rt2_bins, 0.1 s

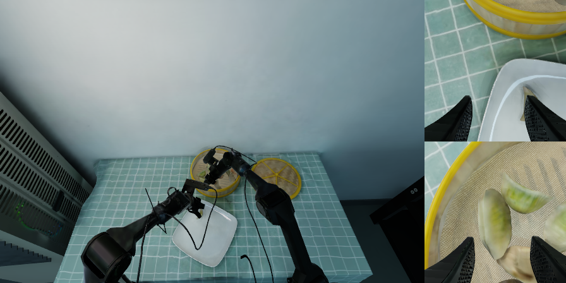R 459 24 62, 12 47 -87, 85 -51 -16, 47. L 319 106 106, 43 -6 -90, -30 -95 -8, 44. Camera -80 -1 950, 66 0 -75, -3 -100 -3

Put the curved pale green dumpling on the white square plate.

0 128 130 125 128 128 128 132 128 128 128 128 128 128 139
